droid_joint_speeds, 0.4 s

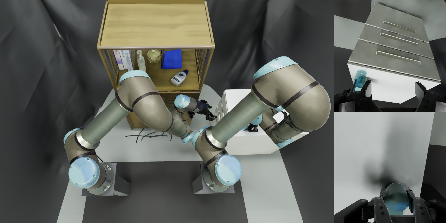R joints 29 -60 132 -154 -86 -156, 323 -570 27, -1 17 -99, -100 -9 0, 39. L joints 26 -36 101 -202 -103 6, 401 -350 99, 12 -73 -67, 97 23 -8, 78. Camera -138 -41 1168, 46 -1 -89, -2 -100 0

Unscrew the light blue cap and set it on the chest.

[0.00, 0.00, 0.00, -0.01, 0.00, 0.00, 1.00, -0.05, -0.45, 0.42, 0.31, 0.89, -0.95, 0.12]
